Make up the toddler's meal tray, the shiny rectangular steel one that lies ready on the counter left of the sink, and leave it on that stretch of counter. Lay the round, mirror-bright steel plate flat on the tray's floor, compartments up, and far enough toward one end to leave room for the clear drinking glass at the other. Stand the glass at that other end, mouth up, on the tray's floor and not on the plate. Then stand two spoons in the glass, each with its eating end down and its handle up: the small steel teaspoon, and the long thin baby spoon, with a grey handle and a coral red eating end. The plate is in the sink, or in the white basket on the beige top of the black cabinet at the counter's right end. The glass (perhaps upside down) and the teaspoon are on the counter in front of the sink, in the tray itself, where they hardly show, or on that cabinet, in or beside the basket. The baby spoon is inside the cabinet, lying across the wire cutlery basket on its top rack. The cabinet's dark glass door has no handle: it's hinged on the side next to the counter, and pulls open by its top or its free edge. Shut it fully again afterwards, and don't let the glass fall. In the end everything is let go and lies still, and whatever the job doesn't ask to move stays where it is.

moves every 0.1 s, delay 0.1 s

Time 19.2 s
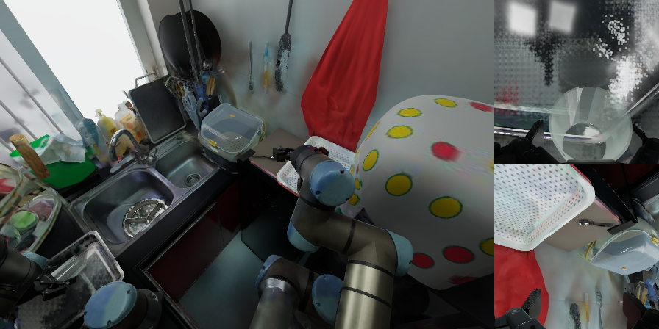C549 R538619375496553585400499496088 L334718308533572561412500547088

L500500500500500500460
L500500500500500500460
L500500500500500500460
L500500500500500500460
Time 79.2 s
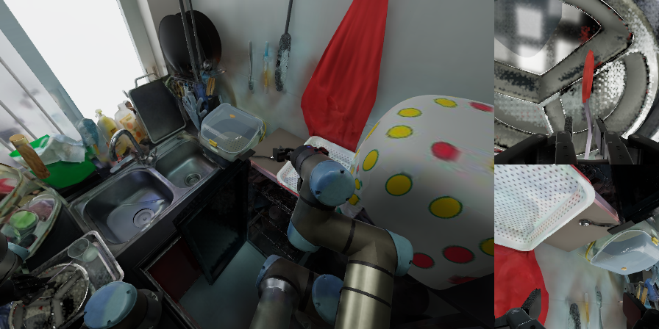C549 R538619375496553585400499496088 L323716299525589538416501554027

L501500503482499513500
L501500503483500512500
L501499502489500508500
L501500502490500507500
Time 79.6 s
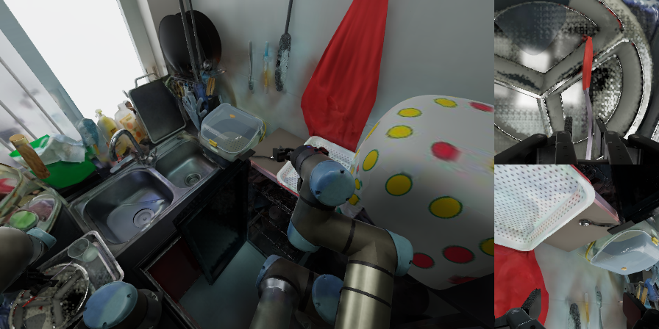C549 R538619375496553585400499496088 L323716300512598518416500554027

L501500502489500507500
L500500503488500508500
L500500502490500508500
L501501501490500507500
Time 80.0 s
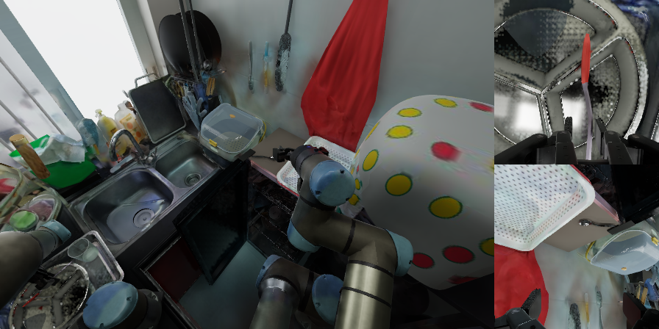C549 R538619375496553585400499496088 L324717301504600504416501554027

L501500502490500507500
L501500501492500506500
L500500501493500506500
L500500501493500505500
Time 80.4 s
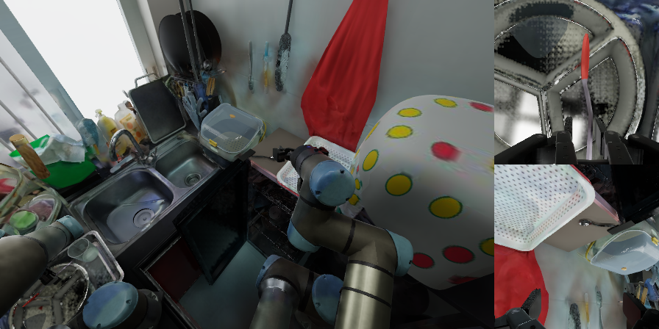C549 R538619375496553585400499496088 L324717301496600493416500554027

L500500502492500505500
L501500501492500506500
L501500501494500505500
L501500501494500505500
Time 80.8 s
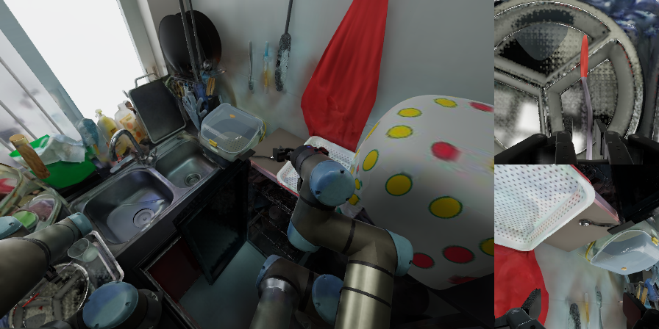C549 R538619375496553585400499496088 L324717302489598483416500554027

L500500501493500504500
L500501501492500505500
L500501501492500505500
L501500501493500505500
